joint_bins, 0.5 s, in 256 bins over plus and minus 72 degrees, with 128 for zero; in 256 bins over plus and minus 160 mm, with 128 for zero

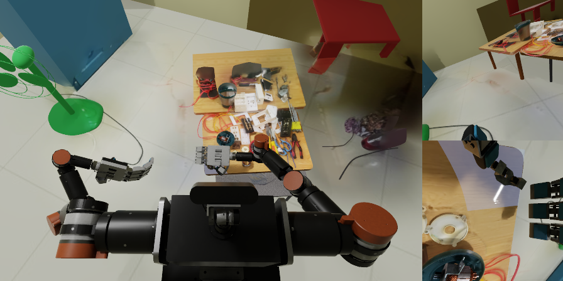R joints 155 -113 -41 3 -141 -58 43, 424 46 34, 30 -3 -95, -57 -80 -16, 67, tips -100 -55 142, -118 -139 144, -89 -153 141, -64 -172 138. L joints -94 -51 -124 91 -102 -129 -28, 394 491 160, 94 3 -35, 3 -100 -1, 145, tips -104 36 147, -157 205 127, -127 222 126, -95 234 127. Camera -127 14 1303, 49 3 -87, 1 -100 -2

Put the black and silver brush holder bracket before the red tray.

133 130 67 128 191 124 130 108 128 127 127 132 133 127 131 133 127 131 133 127 128 128 128 128 128 128 128 254 128 128 128 128 128 128 128 128 128 128 128 128
